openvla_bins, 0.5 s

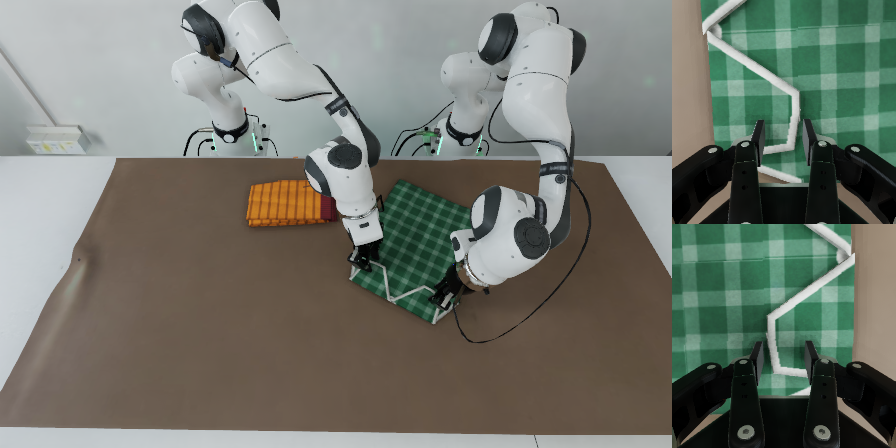R 91 99 987, 22 68 70, -53 69 -50, 40. L 247 171 934, -24 44 87, 54 -68 49, 36. Camera 879, 1 -59 -81

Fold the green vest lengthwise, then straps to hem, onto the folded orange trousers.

129 128 128 128 128 128 116 128 129 129 128 128 128 104
